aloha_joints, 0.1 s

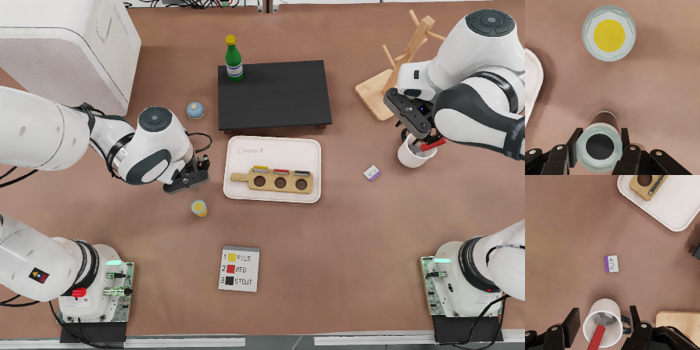R joints 33 -31 -1 -151 -1 119 -90, 307 -336 262, 0 0 -100, 83 56 0, 58. L joints -28 2 -17 -160 -1 162 116, 271 255 53, 0 1 -100, -36 93 1, 44. Camera -96 26 1037, 35 1 -94, -1 -100 -2
[-0.485, 0.035, -0.301, -2.787, -0.012, 2.821, 2.022, 0.50, 0.568, -0.546, -0.017, -2.642, -0.016, 2.084, -1.571, 0.66]

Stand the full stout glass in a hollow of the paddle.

[-0.486, 0.025, -0.304, -2.789, -0.021, 2.814, 2.026, 0.04, 0.568, -0.546, -0.017, -2.642, -0.016, 2.084, -1.571, 0.66]
